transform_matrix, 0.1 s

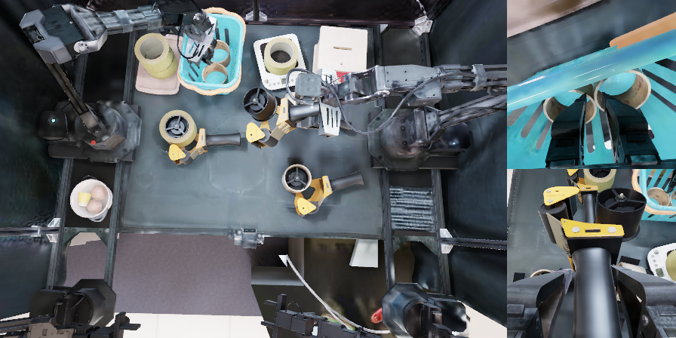R -12 -114 261, 0 58 -82, 100 0 0, 43. L 245 150 66, 1 -3 -100, 94 -34 2, 19. Camera -280 -4 959, 18 0 -98, 3 -100 0
right matrix: -0.003 1.000 0.000 -0.012 0.816 0.002 0.578 -0.114 0.578 0.002 -0.816 0.261; gripper: 0.043
left matrix: 0.338 0.941 0.014 0.245 0.941 -0.338 -0.028 0.150 -0.021 0.023 -1.000 0.066; gripper: 0.019

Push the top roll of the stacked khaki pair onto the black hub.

right matrix: -0.004 1.000 0.000 -0.012 0.816 0.003 0.578 -0.114 0.578 0.003 -0.816 0.261; gripper: 0.033
left matrix: 0.345 0.938 0.012 0.245 0.938 -0.345 -0.024 0.152 -0.018 0.019 -1.000 0.105; gripper: 0.020
